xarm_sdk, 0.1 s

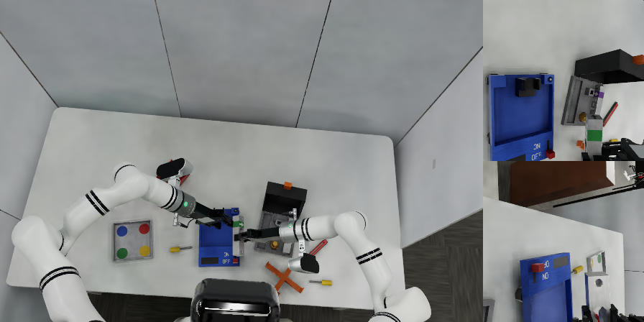R 286 -13 158, -3 80 -60, -4 60 80, 24. L 313 40 207, -9 -60 -80, 5 -80 60, 36. Camera 53 -22 1323, 37 2 -93, 6 -100 0
right.set_servo_cartesian([285.7, -12.6, 157.7, 126.9, 0.7, -177.2])
right.set_gripper_position(328)
left.set_servo_cartesian([312.7, 40.4, 206.6, 143.0, 5.7, -0.5])
left.set_gripper_position(492)

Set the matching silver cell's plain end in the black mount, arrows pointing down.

right.set_servo_cartesian([285.6, -12.7, 157.5, 126.9, 0.7, -177.1])
right.set_gripper_position(165)
left.set_servo_cartesian([311.7, 38.2, 204.9, 143.0, 5.8, -0.7])
left.set_gripper_position(498)
